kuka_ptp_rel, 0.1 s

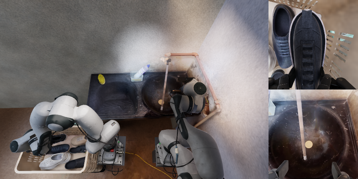R joints -1 -63 -9 -164 -6 128 -5, 348 -302 261, 46 0 -89, 0 -100 0, 89. L joints 47 21 47 -131 -44 130 25, 14 747 -24, 29 -6 -95, 94 21 28, 52. Camera -184 33 1157, 52 2 -85, 3 -100 0

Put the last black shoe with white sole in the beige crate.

R: GRIP(89.1)
L: PTP_REL {A1 0.39, A2 1.14, A3 -1.26, A4 0.04, A5 -1.74, A6 1.35, A7 1.18}
L: GRIP(12.7)
